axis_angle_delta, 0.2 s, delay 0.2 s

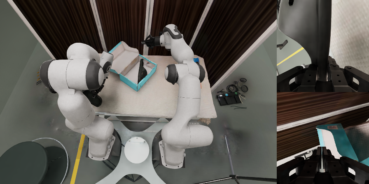R 794 26 186, 15 93 -35, -30 -29 -91, 3. L 275 343 126, -63 30 -72, 64 -33 -70, 11. Camera -184 -6 1106, 47 3 -88, 10 -99 2

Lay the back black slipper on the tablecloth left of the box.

right position: -3.9 0.4 -0.1; rotation: -0.98 -0.02 0.22 18.5; gripper: 1.7
left position: -0.1 0.0 -6.1; rotation: 0.48 0.46 0.74 1.9; gripper: 0.0
